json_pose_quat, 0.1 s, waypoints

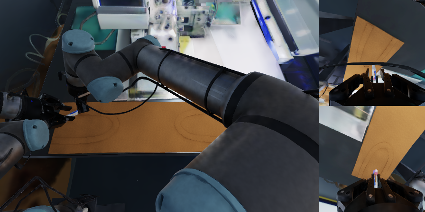R 380 290 131, -14 31 -94, -91 -42 0, 13. L 362 329 128, 25 -52 -82, 91 42 1, 42. Camera 69 0 753, 46 -1 -89, -1 -100 1
{"right": {"position": [0.380, 0.290, 0.131], "rotation": [0.093, -0.831, 0.529, 0.146], "gripper": 0.013}, "left": {"position": [0.362, 0.329, 0.128], "rotation": [0.258, 0.513, 0.803, -0.160], "gripper": 0.042}}

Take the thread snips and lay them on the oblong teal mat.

{"right": {"rotation": [0.094, -0.831, 0.529, 0.146], "gripper": 0.003}, "left": {"position": [0.362, 0.327, 0.124], "rotation": [0.254, 0.511, 0.805, -0.161], "gripper": 0.004}}
